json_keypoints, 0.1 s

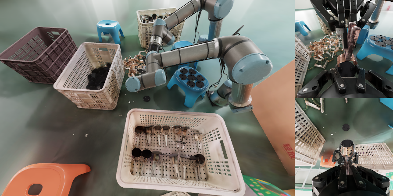R 629 220 315, 28 75 -60, -95 32 -4, 9. L 630 229 214, -32 -63 -71, -90 44 1, 64. Camera 679 757 837, -4 -52 -85, -100 7 0
{"right": {"points": [594.8, 129.6, 386.6, 642.3, 214.9, 315.4, 615.2, 224.2, 314.2]}, "left": {"points": [668.0, 304.8, 299.0, 592.3, 247.2, 214.6, 668.1, 210.3, 213.9]}}

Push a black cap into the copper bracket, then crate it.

{"right": {"points": [595.7, 132.6, 383.1, 639.1, 218.6, 310.9, 620.3, 225.2, 310.1]}, "left": {"points": [668.8, 304.1, 298.5, 600.0, 243.2, 214.0, 661.6, 213.0, 213.5]}}
